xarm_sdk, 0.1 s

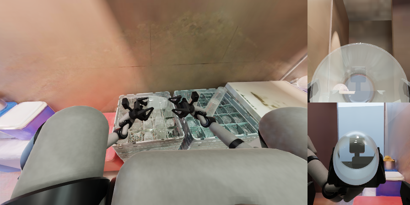R 429 -46 1021, -9 92 39, 100 9 0, 81. L 414 71 1049, 9 -79 61, -99 -10 1, 74. Base. Camera 64 61 1410, 70 -1 -71, -2 -100 0
right.set_servo_cartesian([428.7, -45.8, 1021.0, -0.5, -66.8, -84.2])
right.set_gripper_position(763)
left.set_servo_cartesian([413.8, 71.0, 1048.9, 1.3, -52.5, 94.8])
left.set_gripper_position(701)
base.move(0.0, 0.0, 0.0)

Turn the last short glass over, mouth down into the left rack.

right.set_servo_cartesian([426.2, -28.5, 1028.8, 0.5, -66.6, -85.1])
right.set_gripper_position(765)
left.set_servo_cartesian([413.7, 71.0, 1048.9, 1.4, -52.5, 94.8])
left.set_gripper_position(309)
